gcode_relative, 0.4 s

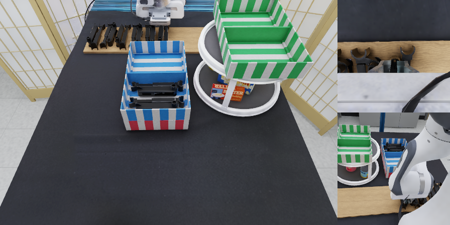R 270 -10 57, -18 -1 -98, -3 100 0, 14. Camera 1133 71 566, -59 -3 -81, -5 100 0

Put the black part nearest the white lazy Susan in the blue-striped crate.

G91 G1 X-0.1 Y-0.1 Z-2.9 A0.5 B0.0 C0.4 S0.0
